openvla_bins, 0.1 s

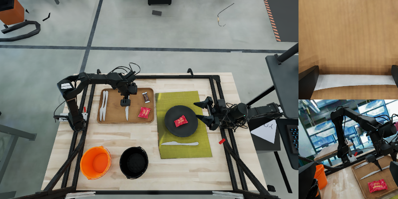R 241 52 728, -98 -20 -4, 10 -67 73, 80. L -139 -14 1013, 20 42 88, 1 90 -43, 79. Camera 919, -2 -44 -90

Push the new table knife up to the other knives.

128 128 128 128 128 128 255 126 128 128 128 128 128 255
